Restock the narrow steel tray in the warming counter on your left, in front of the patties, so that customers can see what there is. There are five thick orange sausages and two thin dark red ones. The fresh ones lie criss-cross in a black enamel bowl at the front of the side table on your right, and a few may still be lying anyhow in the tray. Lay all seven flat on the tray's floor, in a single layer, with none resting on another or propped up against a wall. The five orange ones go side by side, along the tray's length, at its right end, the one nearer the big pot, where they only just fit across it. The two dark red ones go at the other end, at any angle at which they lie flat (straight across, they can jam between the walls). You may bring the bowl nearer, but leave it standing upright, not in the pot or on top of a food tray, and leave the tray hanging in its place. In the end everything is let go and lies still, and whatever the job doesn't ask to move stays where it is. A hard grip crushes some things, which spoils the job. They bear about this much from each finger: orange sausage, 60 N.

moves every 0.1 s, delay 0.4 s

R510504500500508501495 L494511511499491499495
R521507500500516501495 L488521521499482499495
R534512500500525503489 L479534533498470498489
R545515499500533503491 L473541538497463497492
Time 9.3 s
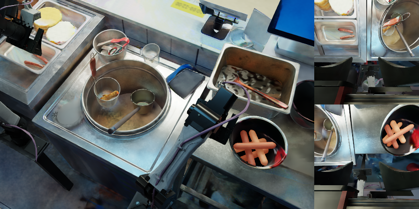C560 R549727359524587544588500452087 L378729451523587544589500454087

R549517498500538503487 L470546541496458497488
R550515498500540502492 L470548542495457497492
R551512498501541502488 L470547542495456497488
R553508499502541500492 L469547542496455496492
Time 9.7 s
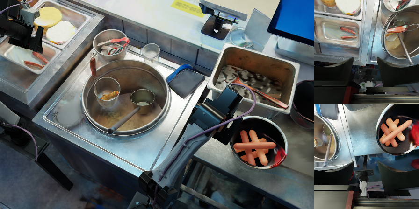C560 R557730360529588538577502436075 L373737460515586549597498474075

R552506499502540499488 L468547542497454497488
R550506498502540498492 L468546541497454497492
R540504496502533498492 L469545542498454497489
R531502496501527498500 L469539546501455498493
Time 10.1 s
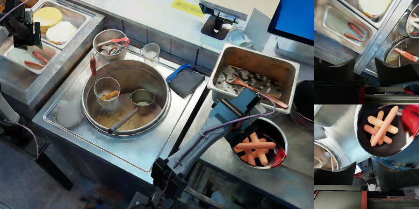C560 R572738360536591522546503411060 L365753475497588547598494517060

R519497496501518497500 L474525542504461499492
R513494498501511496500 L478516536505468500500
R508493497501506497500 L485504524505479500500
R507494497501504497500 L490497514505487501500
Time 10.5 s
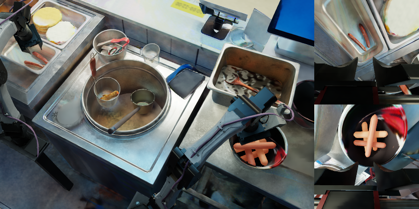C560 R585742360539592508514503401050 L356772486481592533581496558046

R507496497500503498500 L493494508504493501500
R506496497500502498500 L494494507503496501500
R505497498 L494494507503497502500
R503498499 L494494507503498502500
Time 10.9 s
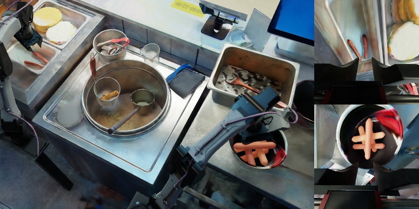C560 R587741360541591506507503400050 L353778493474592529565495576042

R502498500 L495496505502498502500
L496498503
L498499502
hold
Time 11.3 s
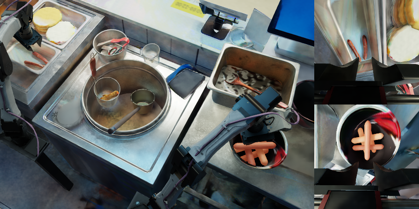C560 R588741360542591505506503400050 L352777494472591530563493577042

hold
hold
hold
hold
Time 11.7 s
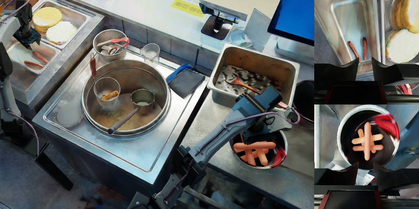C560 R589740360543590505505503400050 L351776495471591531562493578042

hold
L501514499500499499500
L502528497500498499500
L503538493498498500500
L503539487495498500500
L503534491497499500500
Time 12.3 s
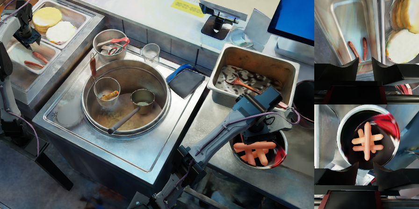C560 R589740360543590505505503400050 L351776496471590532562492578042

L504533492497499500500
L504533492496500500500
L504532492496500500500
L504524492496500500500
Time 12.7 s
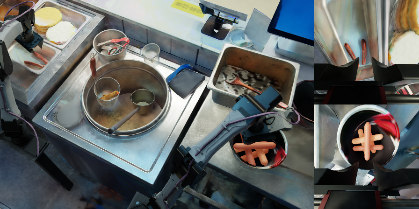C560 R589740360543590505505503400050 L351785497470590533560491580042

L504516490496501500500
L503511491
L503509492
L503508492
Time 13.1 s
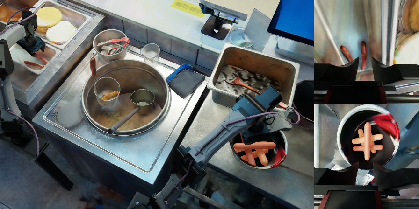C560 R589740360543590505505503400050 L351793497470590531559491580042

L503508492
L503506493
L503503496
L502500499
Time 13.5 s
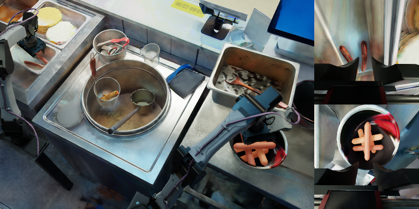C560 R589740360543590505505503400050 L351794496470591530559493580042

L502499500
L503498500
L502498500
L501498500
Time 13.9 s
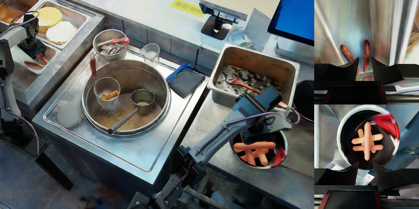C560 R589740360543590505505503400050 L351796494470591529559494580042

hold
hold
hold
hold
hold
